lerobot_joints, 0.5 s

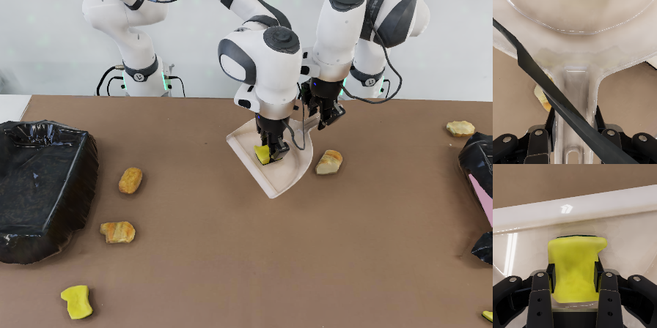R joints 12 21 33 -98 -13 117 118, 480 29 129, 0 0 -100, -92 -40 0, 39. L joints -20 -14 -16 -132 -3 119 27, 404 154 168, 0 1 -100, -83 -56 0, 36. Camera 1075 -42 880, -60 1 -80, 0 100 2
{"right_j1.pos": 11.8, "right_j2.pos": 21.4, "right_j3.pos": 33.2, "right_j4.pos": -98.5, "right_j5.pos": -13.2, "right_j6.pos": 116.9, "right_j7.pos": 117.8, "right_grip.pos": 45, "left_j1.pos": -20.0, "left_j2.pos": -14.5, "left_j3.pos": -15.6, "left_j4.pos": -131.7, "left_j5.pos": -3.2, "left_j6.pos": 119.0, "left_j7.pos": 27.1, "left_grip.pos": 41}

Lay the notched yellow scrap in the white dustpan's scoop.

{"right_j1.pos": 11.9, "right_j2.pos": 21.4, "right_j3.pos": 33.1, "right_j4.pos": -98.5, "right_j5.pos": -13.2, "right_j6.pos": 117.0, "right_j7.pos": 117.8, "right_grip.pos": 74, "left_j1.pos": -20.0, "left_j2.pos": -14.5, "left_j3.pos": -15.6, "left_j4.pos": -131.7, "left_j5.pos": -3.2, "left_j6.pos": 119.0, "left_j7.pos": 27.1, "left_grip.pos": 0}
